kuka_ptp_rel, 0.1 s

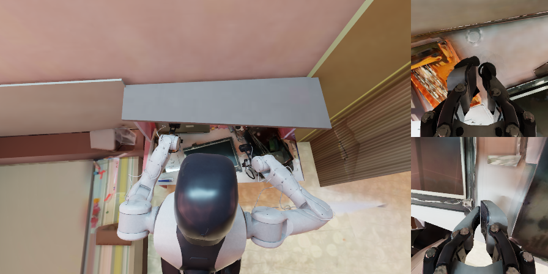R joints -62 -24 39 -112 -18 18 56, 331 -248 48, 19 25 -95, 34 -92 -18, 0. L joints 66 -76 -66 -87 70 16 -73, 472 192 37, 38 -4 -92, -10 -99 0, 4. Camera 50 -12 1342, 33 2 -95, 5 -100 0

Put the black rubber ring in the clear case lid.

L: PTP_REL {A1 4.25, A2 3.58, A3 -0.37, A4 -5.56, A5 -2.26, A6 -3.87, A7 0.60}
L: GRIP(0.0)
